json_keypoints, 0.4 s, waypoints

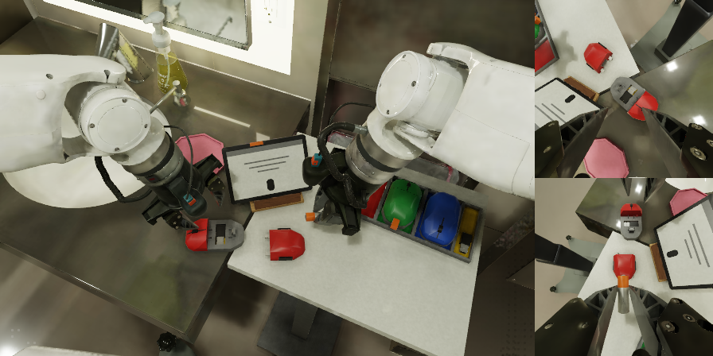R 416 -92 124, -7 34 -94, 98 18 -1, 14. L 413 107 85, 8 -27 -96, -73 64 -24, 55. Camera 85 -56 705, 56 8 -83, 15 -99 0
{"right": {"points": [425.2, -133.6, 236.7, 399.9, -95.5, 124.5, 433.0, -89.3, 124.2]}, "left": {"points": [403.9, 138.7, 200.1, 385.8, 130.8, 75.9, 440.7, 82.5, 93.8]}}

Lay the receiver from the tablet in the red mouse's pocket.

{"right": {"points": [424.6, -57.2, 212.9, 405.2, -17.7, 100.8, 424.8, -14.0, 100.5]}, "left": {"points": [398.4, 164.6, 197.7, 371.5, 137.0, 75.4, 448.4, 96.7, 101.0]}}
